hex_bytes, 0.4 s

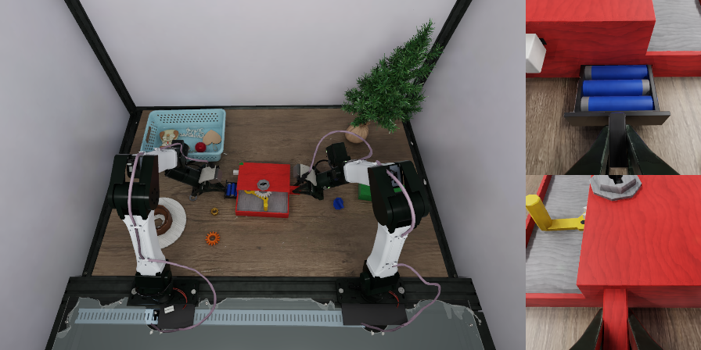R 93 907 497, -81 59 4, 5 1 100, 14. L -172 920 512, 77 64 -5, -5 0 -100, 10. Camera 952, -2 85 52, 100 2 0

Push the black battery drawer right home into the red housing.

800800800800800800FFF7F98028068078097ECF09
